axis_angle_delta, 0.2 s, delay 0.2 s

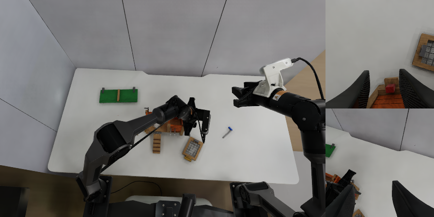R 297 -208 430, 65 38 -65, 44 -89 -8, 41. L 293 -103 144, 15 -41 -90, -97 13 -22, 34. Camera -32 36 968, 42 1 -91, 4 -100 1

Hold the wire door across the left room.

right rotation: 0.32 -0.21 0.92 0.1; gripper: 4.1
left position: -4.2 -2.0 -4.5; rotation: 0.31 0.49 -0.81 14.6; gripper: 3.5
